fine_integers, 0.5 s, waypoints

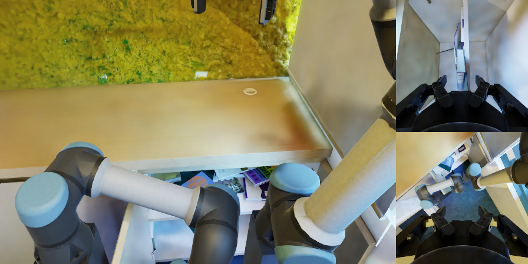R -99 -98 1063, 0 0 -100, -57 -82 0, 85. L 277 -133 13, 93 -36 4, 5 2 -100, 76. Camera -504 -18 1183, 79 -7 -61, -9 -100 0
-9874,-9756,106321,29976,-9336,-40,8495,27709,-13253,1282,-9589,14478,-14737,7573

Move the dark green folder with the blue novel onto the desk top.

-9876,-9757,106326,29980,-9338,-42,8496,34355,-15198,1833,-9948,13620,-14319,7600
